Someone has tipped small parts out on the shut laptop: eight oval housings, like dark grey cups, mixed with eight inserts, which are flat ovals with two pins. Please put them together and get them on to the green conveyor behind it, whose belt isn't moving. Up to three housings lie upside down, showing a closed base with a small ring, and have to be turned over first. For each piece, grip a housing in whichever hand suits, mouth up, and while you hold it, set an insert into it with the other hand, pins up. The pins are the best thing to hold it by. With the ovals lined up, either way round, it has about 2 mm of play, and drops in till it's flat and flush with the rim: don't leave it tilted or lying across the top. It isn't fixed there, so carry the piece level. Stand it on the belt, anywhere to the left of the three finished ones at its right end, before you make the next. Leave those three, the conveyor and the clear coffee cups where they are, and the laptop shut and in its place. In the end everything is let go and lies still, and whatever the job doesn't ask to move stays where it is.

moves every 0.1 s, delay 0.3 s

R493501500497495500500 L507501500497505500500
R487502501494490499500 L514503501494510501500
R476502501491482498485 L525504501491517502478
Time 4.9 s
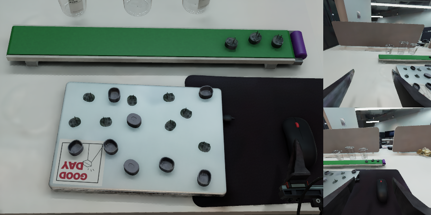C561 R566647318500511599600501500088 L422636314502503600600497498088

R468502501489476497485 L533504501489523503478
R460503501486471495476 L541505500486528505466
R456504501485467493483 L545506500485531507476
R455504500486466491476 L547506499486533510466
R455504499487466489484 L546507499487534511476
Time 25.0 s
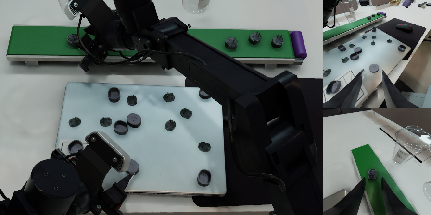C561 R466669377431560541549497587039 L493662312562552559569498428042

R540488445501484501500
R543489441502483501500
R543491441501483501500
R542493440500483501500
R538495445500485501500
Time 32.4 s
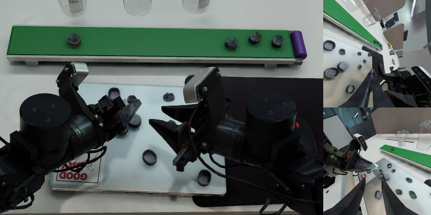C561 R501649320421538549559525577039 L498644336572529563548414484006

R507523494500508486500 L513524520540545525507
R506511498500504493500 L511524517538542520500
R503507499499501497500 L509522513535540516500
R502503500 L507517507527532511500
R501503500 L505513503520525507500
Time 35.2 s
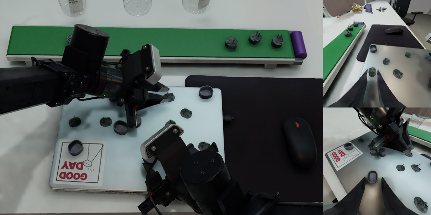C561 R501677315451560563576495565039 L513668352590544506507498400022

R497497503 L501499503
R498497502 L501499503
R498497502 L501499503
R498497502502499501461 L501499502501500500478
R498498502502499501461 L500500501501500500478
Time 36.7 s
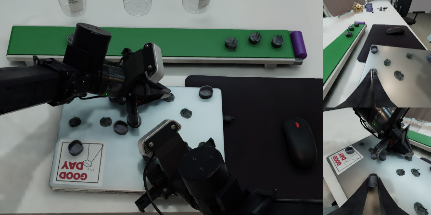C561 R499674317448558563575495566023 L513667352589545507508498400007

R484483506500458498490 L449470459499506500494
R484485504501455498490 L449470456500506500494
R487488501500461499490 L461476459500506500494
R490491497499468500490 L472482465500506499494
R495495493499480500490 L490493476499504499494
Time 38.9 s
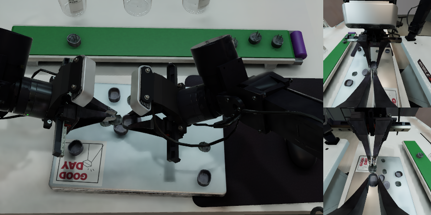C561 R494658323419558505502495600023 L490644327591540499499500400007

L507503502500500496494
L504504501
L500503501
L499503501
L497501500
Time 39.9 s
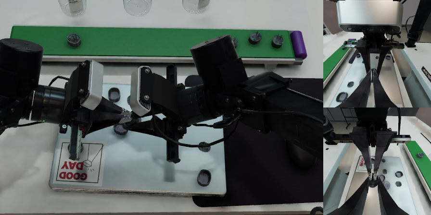C561 R494658323419558505502495600023 L495645327596529498498500400007

L500503502501499512494
L502503501501499510494
L501503501500499506494
L500503501500499503494
L499502501
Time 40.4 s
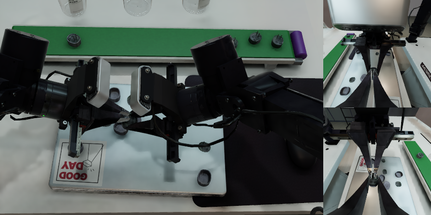C561 R494658323419558505502495600023 L495645327591542498499499400007

L499502501
L499502501
L499502501
L499502501
hold
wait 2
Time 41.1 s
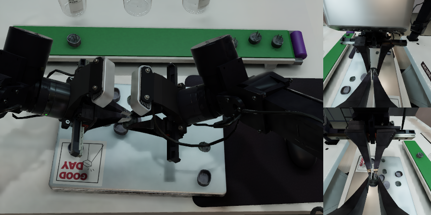C561 R494658323419558505502495600023 L495646327590544499499499400007

L499501500500500501514
L499501500500500501509
L498499500500500501506
L498494500
L491488500
L484481500
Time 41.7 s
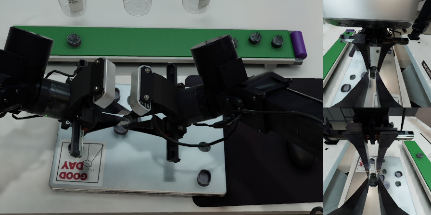C561 R494658323419558505502495600023 L494647328588547499500499400015

R497501511499502500490 L481482499501496497500
R494502523499505500490 L482486498500490496500
R490506540499509500490 L488499501499481497500
R487508553500512500490 L494508506499474498500
R484509566500515499490 L496514510500466498500
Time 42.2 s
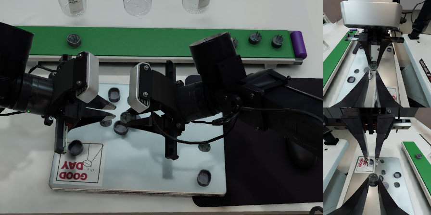C561 R493658325418557506503494600023 L488643328588547504504499400015

R482509572500517499490 L496514513501462497500
R483509574500518499490 L496515514501458496508
R483510574499518500490 L495515515501457496508
R485509568499517500490 L494513514501458495505
R488510561498516499490 L492512513501460495500
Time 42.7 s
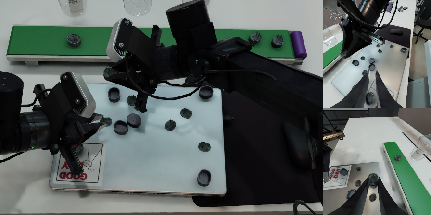C561 R483661352420557520521494598023 L483652329576549543550498413017

R492512545498512499490 L493511510501467496500
R495514532498510498490 L494509509502472496500
R499517517498506498490 L496504506502482496500
R501517507499504498490 L498498505502489496500
R501516502 L501495504502495496500
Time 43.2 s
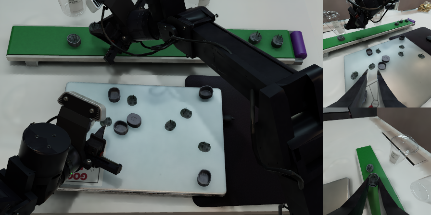C561 R473665380425556536540495591023 L480661333540549578590498455022

R501516502 L503495503501498497500
R501514502 L503496503
R501512502 L503496502
R501507503 L502497501
R501504503 L502497501
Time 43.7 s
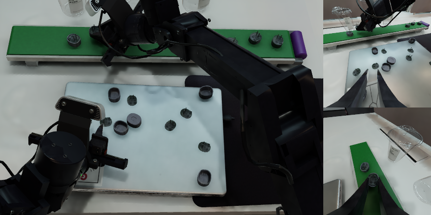C561 R472671381427557537543496590023 L479663334530548583595496468022

R502504502500502499517 L502498501
R502503503500502499517 L501498501
R502503503500502499513
R502503502
R502502502
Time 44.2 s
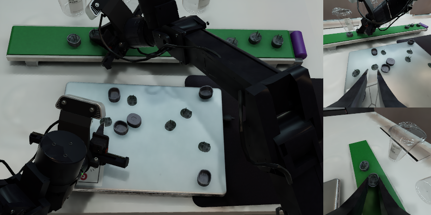C561 R472672381427557537543496590031 L479662334530547583595495468022

R501502501
hold
hold
hold
hold
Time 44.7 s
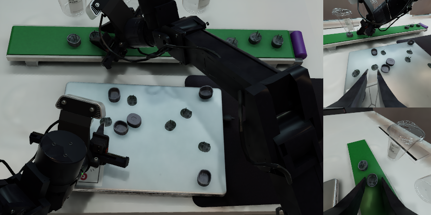C561 R473673382428557539544495590038 L479662334530547583595495468022

hold
R502494499
R504488498
R509481491500498500500
R514473486501496500500
R520478466501488500500
R525489448501480500500
R525501436501475500500
R525506433501473500500
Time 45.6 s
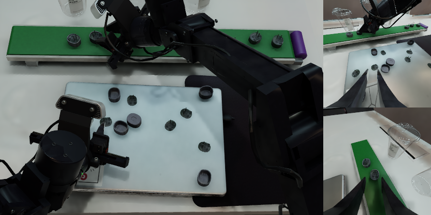C561 R477669378428559536542496591038 L480662334530547583595495468022

R518504447502478500500
R512500462502483501500
R506496481502491501500
R502495491500495501500
R500495496
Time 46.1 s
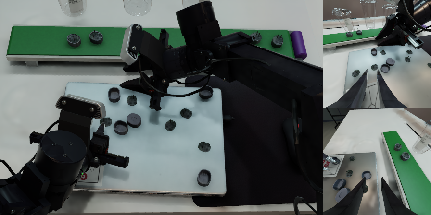C561 R490671352421560511511496599038 L480662334530547583595495468022

R500494497
R500495497
R499495497
R500495498
R500496499
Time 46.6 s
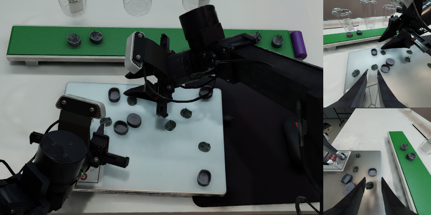C561 R492671349421560507506496600038 L480662334530547583595495468022

R500497500
hold
hold
hold
L513500496500501501500
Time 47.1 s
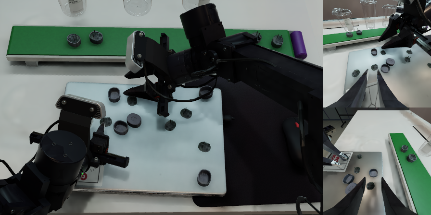C561 R492669349420559506505496600038 L480662334530547583595495468022

L526500493
L544501487500501501500
L553502484500501502500
L562501480
L564502480500500502500
L559503481
L551503484500500503500
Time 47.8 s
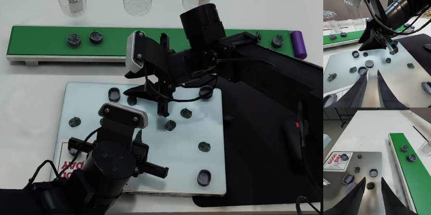C561 R492669349420559506505496600038 L500661329534546582593496463022

L533503490500499503500
L518504493
L505504498500498502500
L499503500
L497502500
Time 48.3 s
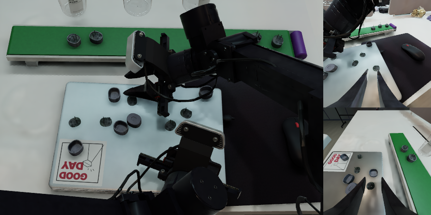C561 R492669349420559506505496600038 L526660322536546581592497461022

L497502500
L497502500
L497502500
L498502500
hold
hold
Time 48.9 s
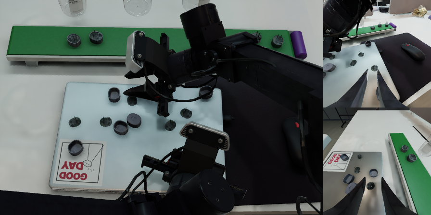C561 R492669349420559506505496600038 L527661322535547581592497462022

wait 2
L490499500500502501500
L481497499500504501500
L469491499499507500500
L462486500499510499500
L452484498499513499500
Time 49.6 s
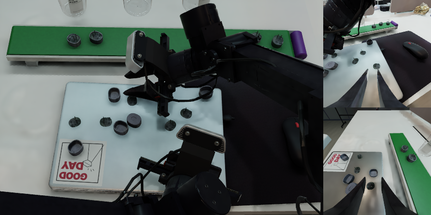C561 R492669349420559506505496600038 L524662321534548581592499461022

L446484497499515500500
L440483496500516500500
L436484495500518501500
R492501488500507500500 L434486493499519502500
R485501475500514501500 L434487492498520503500
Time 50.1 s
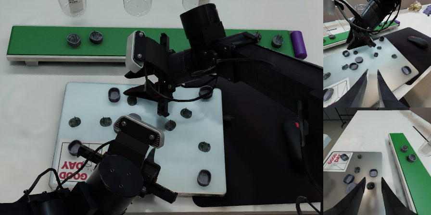C561 R492669349420559506505496600038 L500656320546550574586498448022

R471500460500525501500 L437490490498520503500
R465499453500534501500 L440492488498521503500
R464498452501538502500 L448494487498520503500
R467497456501539503500 L457490487500519501500
R479498472500532502500 L468490489501516500500
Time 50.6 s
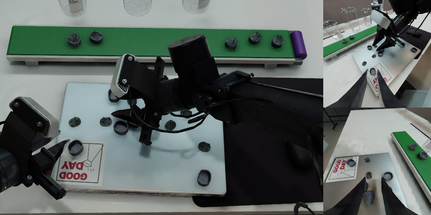C561 R484670334423560520523496597038 L465648319559552562573499431022

R489498484500524502500 L475492491501514499500
R500499499500515501500 L488494493501510499500
R503500504501508501500 L498495494502507498500
R504500505501505501500 L504495496502504498500
R503500505501504500500 L504495498501503497500
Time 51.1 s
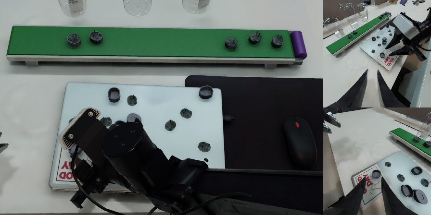C561 R470670315437560550559495580038 L444646316567556549559499420022

R503500504501503500500 L503495499501502497500
R503500504501503500500 L503495499501502497500
R502500503 L503496499
R501500502 L502498500
hold
